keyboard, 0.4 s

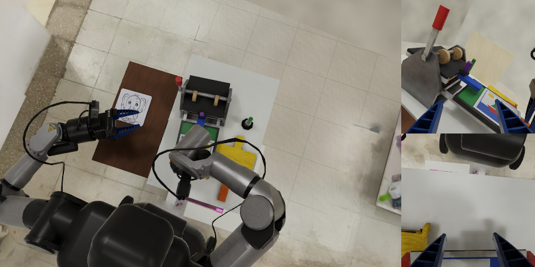R -47 1161 62, -5 97 -24, -98 0 20, 51. L -228 1076 244, 98 -1 19, 16 -49 -86, 57. Camera 1245, 0 98 18, 100 0 0

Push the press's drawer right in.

R> d3 f3 w17 k1 x1 L> d30 r17 w33 i11 q2 z2
